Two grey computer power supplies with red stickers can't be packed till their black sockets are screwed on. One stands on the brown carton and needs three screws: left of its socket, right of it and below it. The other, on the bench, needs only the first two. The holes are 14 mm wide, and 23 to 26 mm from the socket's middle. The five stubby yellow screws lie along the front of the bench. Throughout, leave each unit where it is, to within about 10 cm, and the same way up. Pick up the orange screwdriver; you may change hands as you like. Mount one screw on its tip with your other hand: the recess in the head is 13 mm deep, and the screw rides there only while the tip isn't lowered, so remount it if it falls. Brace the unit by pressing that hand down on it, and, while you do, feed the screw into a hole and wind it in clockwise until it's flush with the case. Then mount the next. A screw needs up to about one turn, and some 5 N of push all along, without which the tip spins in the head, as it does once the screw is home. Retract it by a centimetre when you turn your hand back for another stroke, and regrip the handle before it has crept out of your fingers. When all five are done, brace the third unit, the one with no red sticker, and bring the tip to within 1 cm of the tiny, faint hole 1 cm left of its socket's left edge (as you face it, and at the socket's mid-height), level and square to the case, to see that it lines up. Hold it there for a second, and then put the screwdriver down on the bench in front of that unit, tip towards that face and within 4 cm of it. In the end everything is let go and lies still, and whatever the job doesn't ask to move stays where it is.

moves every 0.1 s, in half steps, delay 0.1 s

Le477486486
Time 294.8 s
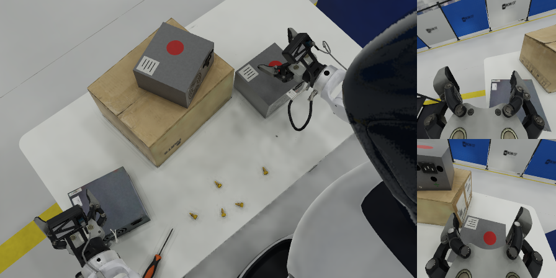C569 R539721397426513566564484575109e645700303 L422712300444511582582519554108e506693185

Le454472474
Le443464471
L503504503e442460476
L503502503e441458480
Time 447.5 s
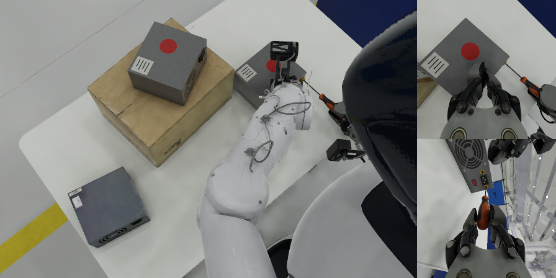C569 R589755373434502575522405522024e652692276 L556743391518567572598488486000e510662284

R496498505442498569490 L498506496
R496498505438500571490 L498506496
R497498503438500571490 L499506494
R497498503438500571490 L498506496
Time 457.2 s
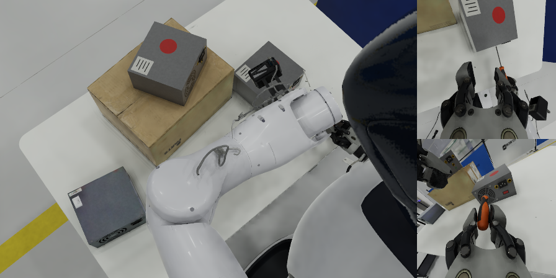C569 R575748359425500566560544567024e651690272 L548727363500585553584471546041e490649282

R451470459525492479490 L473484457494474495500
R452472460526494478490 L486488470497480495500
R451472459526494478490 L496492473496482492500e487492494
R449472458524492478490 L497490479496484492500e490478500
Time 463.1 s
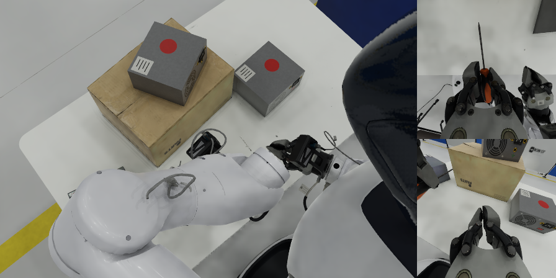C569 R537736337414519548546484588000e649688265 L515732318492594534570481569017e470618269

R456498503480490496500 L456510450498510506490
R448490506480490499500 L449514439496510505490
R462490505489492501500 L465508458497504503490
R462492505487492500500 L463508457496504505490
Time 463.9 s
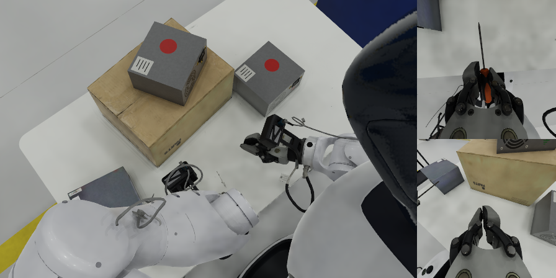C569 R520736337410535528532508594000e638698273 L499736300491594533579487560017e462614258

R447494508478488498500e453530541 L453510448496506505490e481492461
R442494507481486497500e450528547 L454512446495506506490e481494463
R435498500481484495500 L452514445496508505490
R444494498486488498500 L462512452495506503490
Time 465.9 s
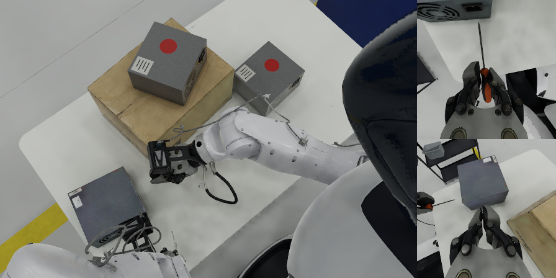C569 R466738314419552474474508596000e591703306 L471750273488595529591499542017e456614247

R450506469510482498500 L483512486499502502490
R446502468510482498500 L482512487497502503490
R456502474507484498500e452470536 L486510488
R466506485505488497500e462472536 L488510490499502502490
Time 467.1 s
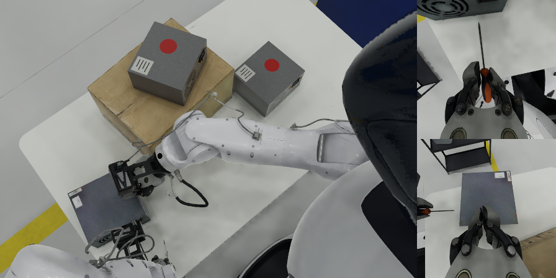C569 R450742306426557464457501590000e572691317 L465755269487595528592501539017e456617247

R499510507 L492506494
R499504504 L495502496
hold
hold
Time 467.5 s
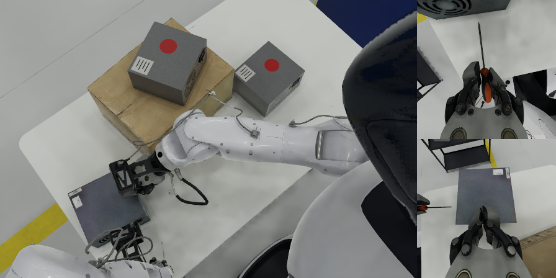C569 R450744307426558465457500590000e571690318 L464756268487595528592501538017e456618247

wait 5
R497502497 L496498507
R495504496 L491498514502500501490
R495504496 L489496519
R496504499 L492496519
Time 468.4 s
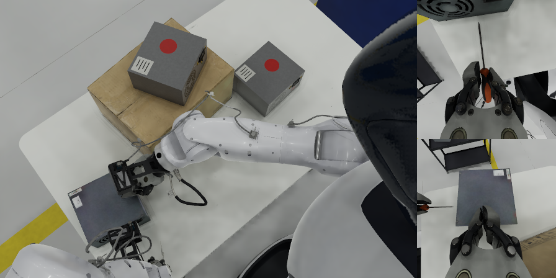C569 R449744307426557464456500590000e570690318 L463756269486595528593502538017e456618247

R497502500 L492496519503498500490
R497502500 L494498516
Re495492512 L496500515
R500504500e497492513 L497500513
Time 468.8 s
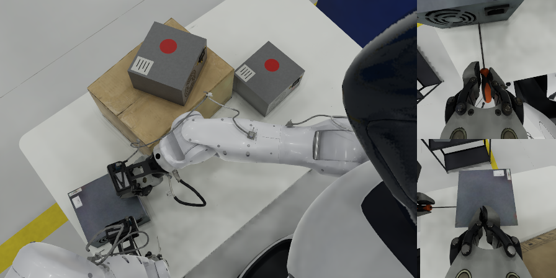C569 R448744306426557464457501590000e569689318 L461755272486595529592502538017e456617248

R502508504 L498500509
R502508504 L502500504
R502506504
R503508503
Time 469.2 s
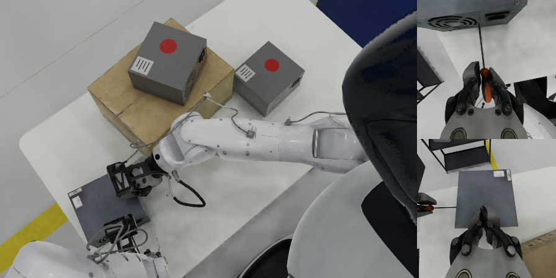C569 R448745306426557464456500590000e569688320 L461755273486595529592502538017e456617248

R503508503
R503508503
R503508503
R504508501
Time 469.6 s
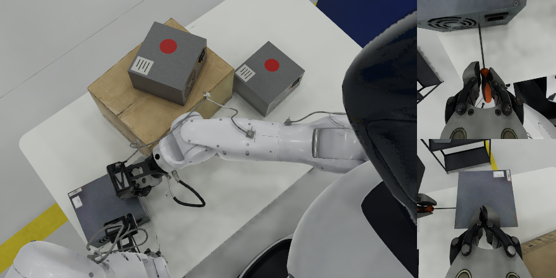C569 R448745306426557464456500590000e569688320 L461755273486595529592502539017e456617248

R504508501
R503506503
R503506503
R503506503
R502506501
R502506501
R503504503
R503504503
R503506503
R502504501
R502504501
R502504501
R500506500 L500498500
R497508497 L500496503502500501490
R497510497 L500496503
R497512497 L499496502503500503490
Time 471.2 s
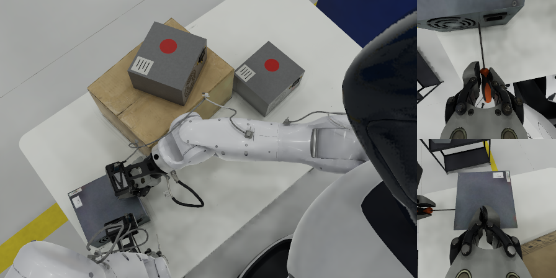C569 R447745306426556464457500590000e568688319 L461755273486595530592502539017e456617248

R500512497 L499496502
R504514498
R506514499
R506514499e498494506
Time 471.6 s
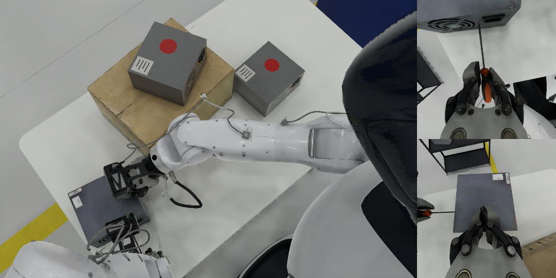C569 R446745306425556464457500590000e567687319 L462754274485594531592502538017e456617248

R506514499
R508514499
R509514502
R509514502
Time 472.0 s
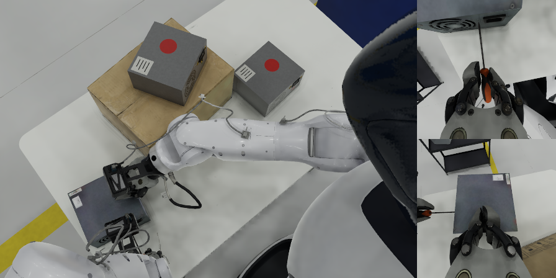C569 R445745306425556464457500590000e567686320 L461754274485594531592502539017e456617248

R509514502
R509514502
R509514502
R509514502
R509514502
R509514502
R509514502
R509514502
R509514502
R509514502
R509514502
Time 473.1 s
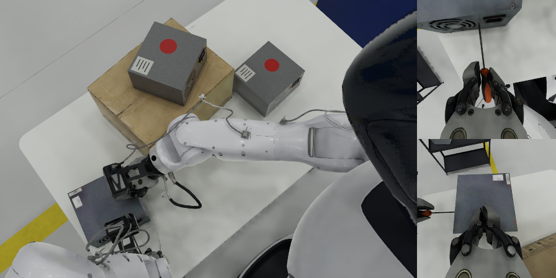C569 R445745306425556464457500590000e567686320 L461754274485594531592502539017e456617248

R509514502
R509514502
R509514502
R509514502
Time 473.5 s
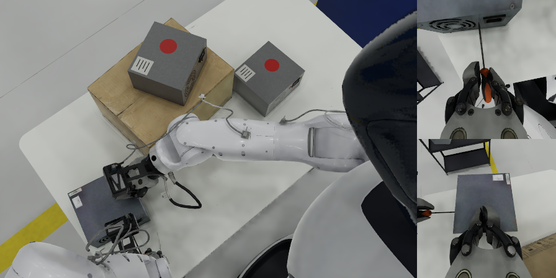C569 R445745306425556464457500590000e567686320 L461754274485594531592502539017e456617248

R509514502
R509514502
R507506501 L501512496
R507500501 L502522494
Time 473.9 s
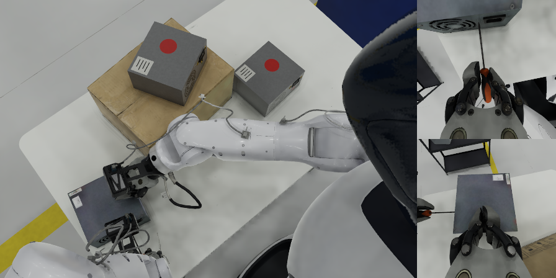C569 R446745306425556464457500590000e567686320 L461755274485594531592502539017e456618248

R504492501 L505536488497500497490
R502488501 L506538489495500496490
R498484499 L506534489
R497482497 L505524494
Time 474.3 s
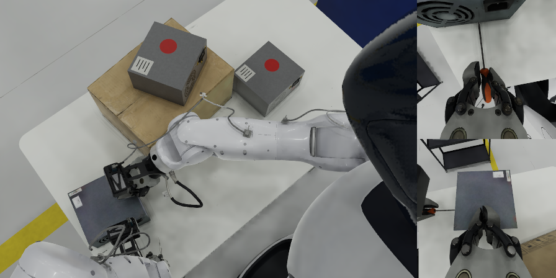C569 R447745306427559465457500590000e568687321 L461761272486595529592502539017e455623249

R495478496 L505522497
R491474495e498494512 L506520499498500499490
R489472494e497492513 L504518498
R491474498 L504516498
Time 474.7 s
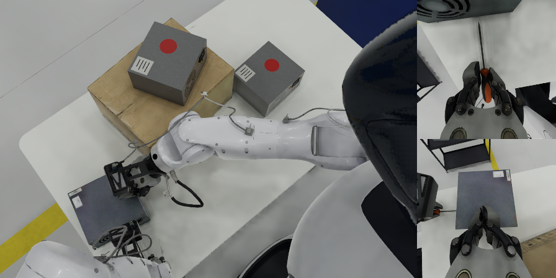C569 R447744306427559465457501590000e568687321 L462764271486595529592502539017e455626249

R491476495 L504512498
R491474495 L503510500
R491470495 L502510501
R491472495 L503508503
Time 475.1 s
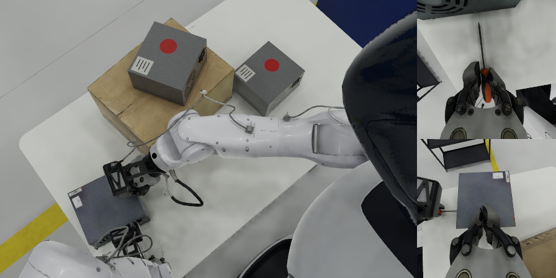C569 R447742306428559465457500590000e569687322 L462767270486595528592502539017e455628250

R491478495 L503504503
R491482495 L503502503
R493484496
R491484495
R491484495
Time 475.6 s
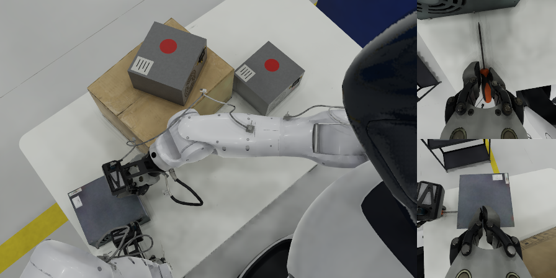C569 R447741306427559465457500590000e569687323 L462767271486595528592502539017e455629250

R493486496
R497490497
R497494497
hold
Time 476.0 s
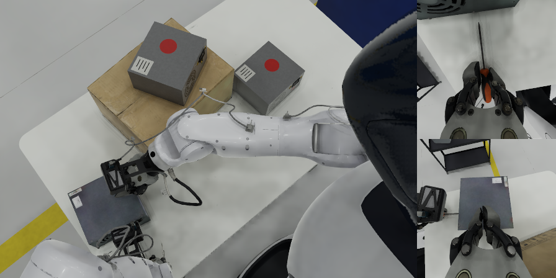C569 R446739306426558465457500590000e569687323 L462767271486595528592502539017e455629250

hold
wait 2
L500500500500500500522
L500500500500500500522
R507492504500498500540 L500492497500500500517
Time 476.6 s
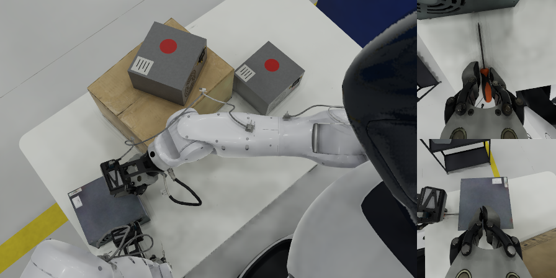C569 R446739306426558464457500590000e569687323 L462767271487595528592502539027e455629250

R516484506500498500540 L502484494
R534466515500500500529 L503462487
R549456520500500500510 L501444480
R553448523 L495428475
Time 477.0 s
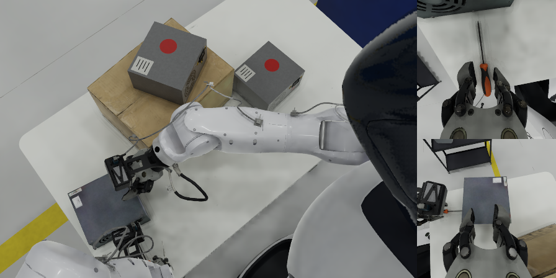C569 R451734308427558464455500590038e574689325 L464762269487595528592501539037e455624249

R555446522 L493422471
R540460515 L492438475
R525476510 L494456482
R515492504 L496478492
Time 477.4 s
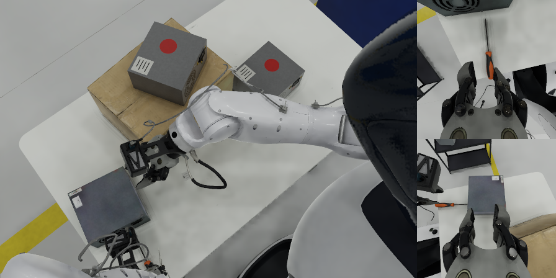C569 R460725311427557464455500589039e583693329 L463750265487595528592501539037e456612244

R505500504 L498492496
hold
hold
hold
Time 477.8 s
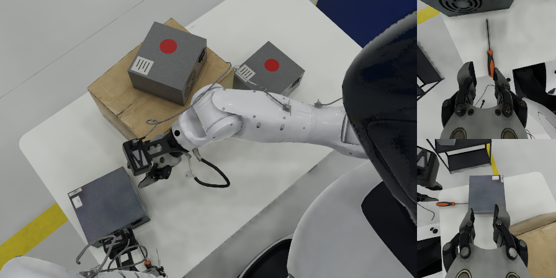C569 R461724312427557464455500589039e584694329 L463748264486595529592502539037e456610243

hold
hold
hold
hold
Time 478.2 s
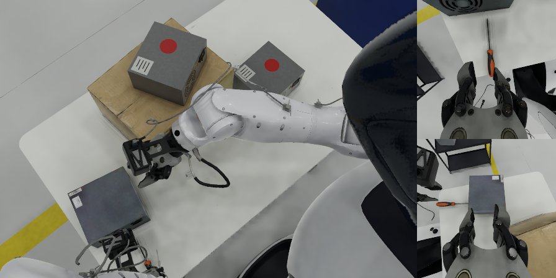C569 R461724312427557464455500590039e584694329 L463748264486595528592501539037e456610243

hold
hold
hold
hold
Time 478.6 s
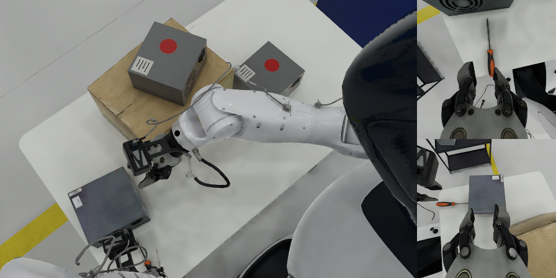C569 R461724312427557464456500590039e584694329 L463748264486595528592501539037e456610243

hold
hold
hold
hold
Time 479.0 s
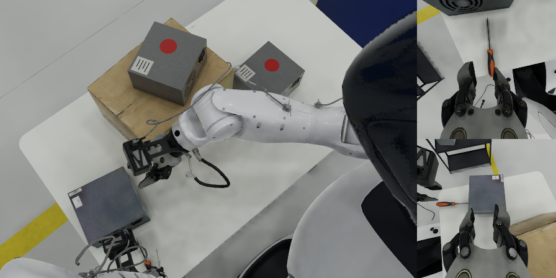C569 R461724312427557464456500590039e584694329 L463748264486595528592501539037e456610243

done
